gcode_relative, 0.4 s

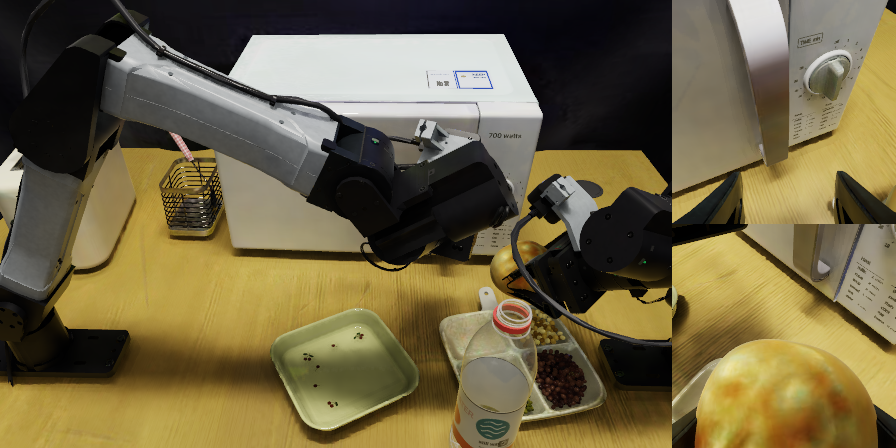R 56 -201 114, 56 55 -62, 70 -71 1, 66. L 103 -107 163, 81 -37 -46, -41 -91 1, 47. Camera -429 -9 549, 80 6 -60, 5 -100 -3

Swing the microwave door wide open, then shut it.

T1 G91 G1 X0.0 Y0.0 Z0.0 A0.0 B0.0 C0.0 S64.3
T2 G91 G1 X0.4 Y-1.6 Z-0.1 A-0.3 B-0.3 C1.3 S47.3
